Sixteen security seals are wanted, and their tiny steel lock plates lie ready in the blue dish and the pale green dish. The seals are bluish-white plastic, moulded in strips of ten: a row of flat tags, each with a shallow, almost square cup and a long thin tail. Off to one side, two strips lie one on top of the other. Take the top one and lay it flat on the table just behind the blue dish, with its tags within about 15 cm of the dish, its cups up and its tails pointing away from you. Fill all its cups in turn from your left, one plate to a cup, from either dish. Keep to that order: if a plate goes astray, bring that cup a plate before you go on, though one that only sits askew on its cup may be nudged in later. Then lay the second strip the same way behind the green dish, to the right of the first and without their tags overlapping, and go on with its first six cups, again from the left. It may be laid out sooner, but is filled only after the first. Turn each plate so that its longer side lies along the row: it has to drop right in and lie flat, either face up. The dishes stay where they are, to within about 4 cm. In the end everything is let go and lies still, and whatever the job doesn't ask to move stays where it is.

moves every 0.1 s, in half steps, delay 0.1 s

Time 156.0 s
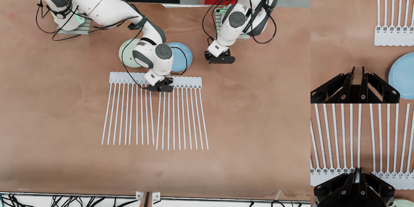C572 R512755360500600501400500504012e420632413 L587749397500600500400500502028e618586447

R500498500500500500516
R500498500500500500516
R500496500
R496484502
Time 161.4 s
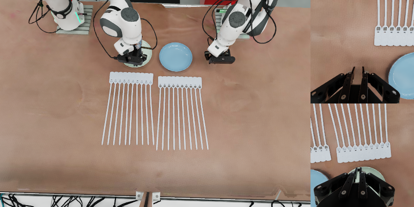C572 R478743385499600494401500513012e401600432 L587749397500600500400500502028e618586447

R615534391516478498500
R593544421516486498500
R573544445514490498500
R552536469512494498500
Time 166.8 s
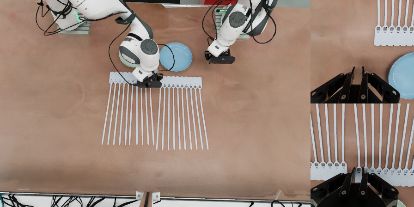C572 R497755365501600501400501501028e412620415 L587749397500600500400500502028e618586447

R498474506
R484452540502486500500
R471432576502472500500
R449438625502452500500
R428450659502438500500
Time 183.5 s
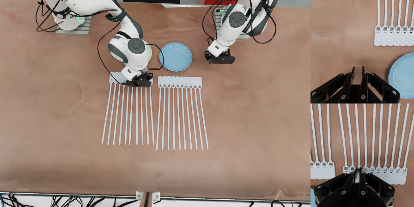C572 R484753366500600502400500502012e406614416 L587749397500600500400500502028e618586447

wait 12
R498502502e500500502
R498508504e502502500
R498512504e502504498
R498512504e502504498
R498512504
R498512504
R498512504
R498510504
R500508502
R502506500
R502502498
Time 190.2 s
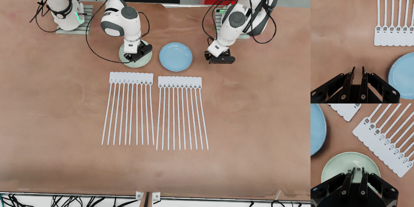C572 R474755403500600497423498436027e401601429 L587749397500600500400500502028e618586447

R502504498
hold
hold
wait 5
R502502498500500500484
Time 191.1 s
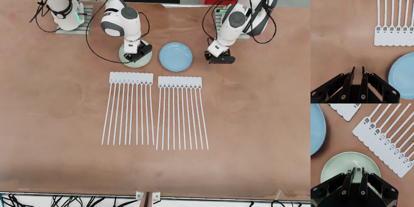C572 R474755403500600496423498436027e401601429 L587749397500600500400500502028e618586447

R502502498500500500484
R500502500500500500484
hold
hold
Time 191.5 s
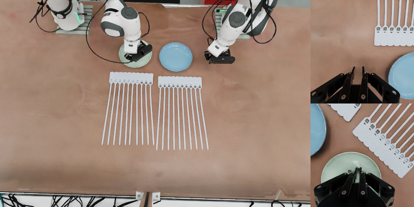C572 R475755403501600496423498436012e401602429 L587749397500600500400500502028e618586447

R496500500
R496488500
R496476500
R500452474502512502500
R501428450502522500500
R505428414504548500500
R505436390506566500500
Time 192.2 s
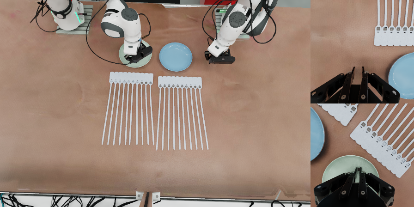C572 R475753398501600497419499442012e401601428 L587749397500600500400500502028e618586447

R505452382508580500500
R509468380508586500500
R515490396510578500500
R521510410510566498500
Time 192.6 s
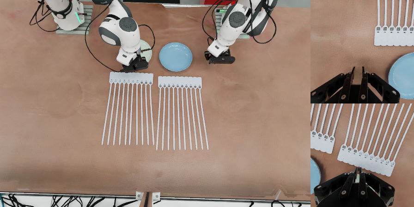C572 R475746379500600497403499477012e399602425 L587749397500600500400500502028e618586447

R523524438510544498500
R522528458510528498500
R520524480510516498500
R518514492508510498500
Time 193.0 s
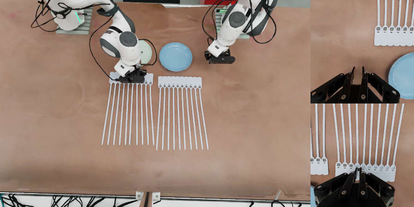C572 R476751367500600498400500499012e401608419 L587749397500600500400500502028e618586447

R516504500506506498500
R514496504506504498500
R512488504
R512484504
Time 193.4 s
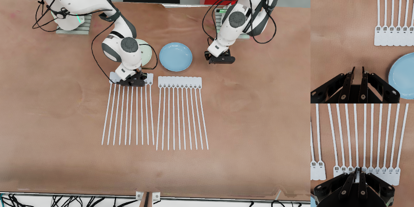C572 R477755366500600500400500502012e403611417 L587749397500600500400500502028e618586447

R512484506
R510482506
R510484506
R508484506
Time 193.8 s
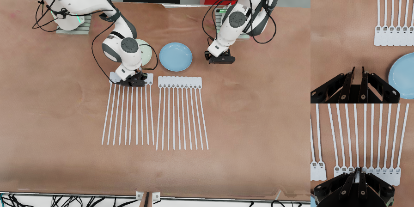C572 R477755366500600500400500503012e403611417 L587749397500600500400500502028e618586447

R504486506
R502490506
R498492506
R496494504
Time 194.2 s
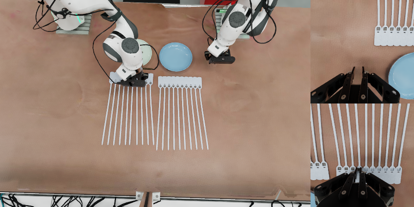C572 R478754366501600502400501504012e403611417 L587749397500600500400500502028e618586447

R496494504
R496494502
R496494502
R496494502
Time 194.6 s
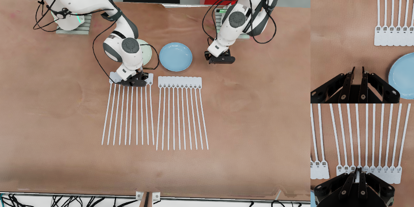C572 R479754366501600502400501503012e403611417 L587749397500600500400500502028e618586447

R496496502
R494498502
R494500502
R494500504
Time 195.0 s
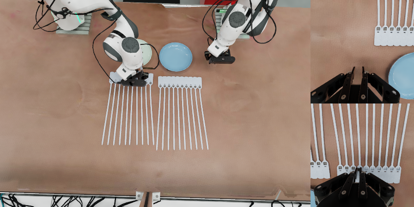C572 R479753366501600502400500503012e403611417 L587749397500600500400500502028e618586447

R496500504
hold
hold
hold
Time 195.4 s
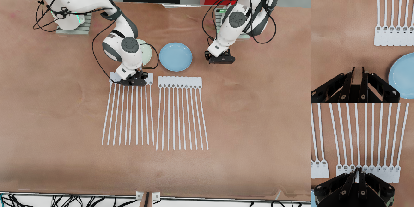C572 R478753367500600502400500503012e403611417 L587749397500600500400500502028e618586447

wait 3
R502506498e502504498
R500512498e504506496
R500516496e506508494
R502514496e506508494
R504512494
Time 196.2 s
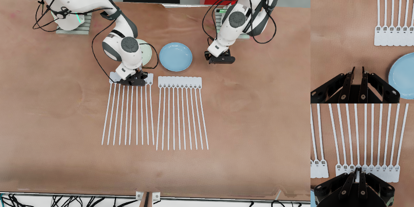C572 R477753367500600502400500503012e403610417 L587749397500600500400500502028e618586447

R504512494
R504512492
R504512492
R504512494
R504512494
R504510496
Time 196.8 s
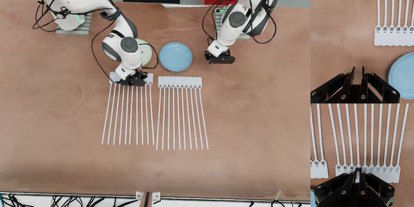C572 R477753367501600502400501503012e403611417 L587749397500600500400500502028e618586447

R504510498
R504506498
R506502496
R506500496
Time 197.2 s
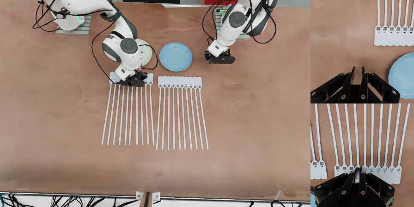C572 R477755367501600502400501503012e403611417 L587749397500600500400500502028e618586447

R506498496
R504498496
hold
hold
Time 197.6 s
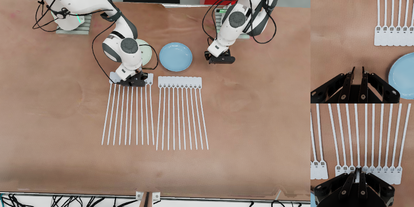C572 R478755367501600502400501503012e403611417 L587749397500600500400500502028e618586447

hold
hold
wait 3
R498498502500500502516
R498498500500500502516
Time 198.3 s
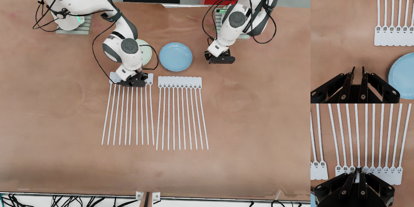C572 R478755366501600502400501503012e403612417 L587749397500600500400500502028e618586447

R500498500500500500516
hold
R500486504
R500474506
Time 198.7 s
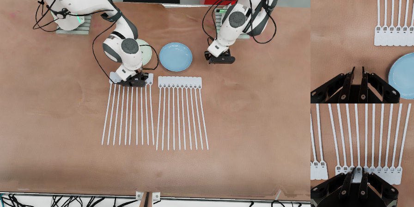C572 R478755366501600502400501503027e403611417 L587749397500600500400500502028e618586447

R502452544500510500500
R505430582500520500500
R507434636500534500500
R502446676500544498500
R494462698500552498500
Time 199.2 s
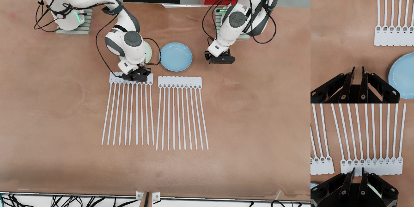C572 R482750375501600502401501512027e404608422 L587749397500600500400500502028e618586447

R490474702500554496500
R486488678500548496500
R484498654500542496500
R483508608500532496500
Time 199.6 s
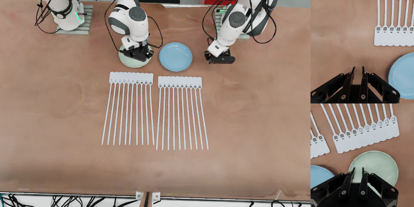C572 R485749404501600503406500535027e405601433 L587749397500600500400500502028e618586447

R483518572498524496500
R482518538498516496500
R484518520498512496500
R486514508498508496500
